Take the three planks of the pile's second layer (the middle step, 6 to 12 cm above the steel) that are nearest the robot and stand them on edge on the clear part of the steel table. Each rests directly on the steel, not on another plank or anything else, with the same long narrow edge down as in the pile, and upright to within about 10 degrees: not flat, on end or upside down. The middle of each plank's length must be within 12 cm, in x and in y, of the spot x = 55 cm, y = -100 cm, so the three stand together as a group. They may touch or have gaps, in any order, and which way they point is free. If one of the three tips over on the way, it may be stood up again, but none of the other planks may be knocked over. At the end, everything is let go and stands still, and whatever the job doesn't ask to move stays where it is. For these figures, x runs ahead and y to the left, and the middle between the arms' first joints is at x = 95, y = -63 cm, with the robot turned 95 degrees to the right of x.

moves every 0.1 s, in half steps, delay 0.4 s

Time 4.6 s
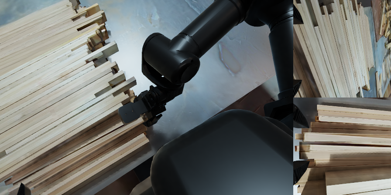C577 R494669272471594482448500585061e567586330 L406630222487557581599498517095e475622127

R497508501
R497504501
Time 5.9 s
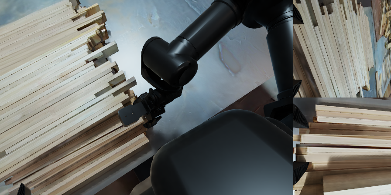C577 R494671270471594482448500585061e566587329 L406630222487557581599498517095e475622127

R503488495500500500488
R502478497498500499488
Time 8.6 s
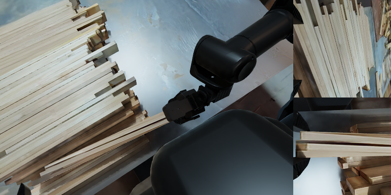C577 R525670274469594486456499590046e603598326 L406630222487557581599498517095e475622127

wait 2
R501504498498500499523
R501506498498500499523
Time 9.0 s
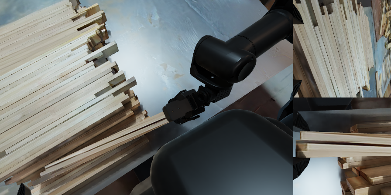C577 R525670274469594486456499590046e603598326 L406630222487557581599498517095e475622127

R501506503500500500520
R501502503500502500510
R501500503500502500505
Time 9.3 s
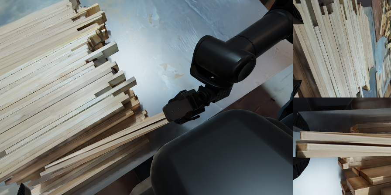C577 R525671273469594485456500590047e603598326 L406630222487557581599498517095e475622127

hold
hold
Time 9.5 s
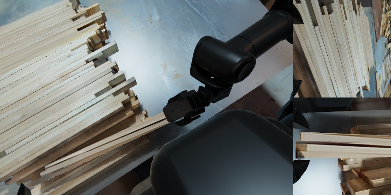C577 R525671273469594485456500590060e603598325 L406630222487557581599498517095e475622127

hold
R489500498e494502501
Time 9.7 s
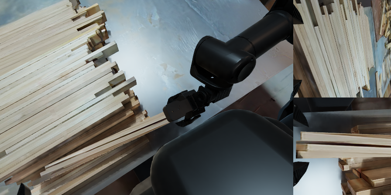C577 R526671273469594485456500590065e603598325 L406630222487557581599498517095e475622127

R466500487496502507500e478504507
R437500472489502512500e459504511
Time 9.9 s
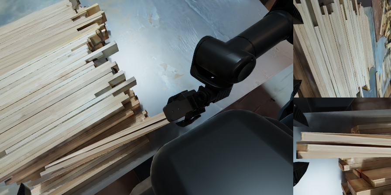C577 R526671273469594485456500590065e603599325 L406630222487557581599498517095e475622127

R413498461488502514500e437502515
R393498452487502515500e414502517
R384502446486502517500e403496515
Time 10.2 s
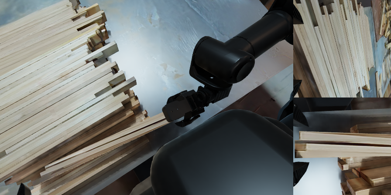C577 R524671273468593484457500590065e602599326 L406630222487557581599498517095e475622127

R381506444488502518500e398490508
R385510445489502517500e392486502
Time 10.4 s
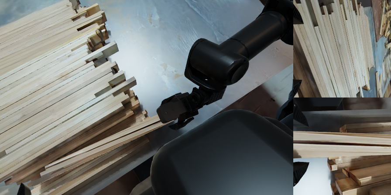C577 R516671269463591481458502591065e597599327 L406630222487557581599498517095e475622127

R392514449493502517500e392480495
R402518456496500517500e395476487
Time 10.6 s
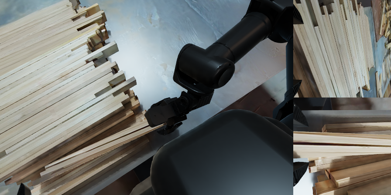C577 R505670263457587476458504591065e588600328 L406630222487557581599498517095e475622127

R416520463500498514500e403474483
R429520474503498514500e415474479
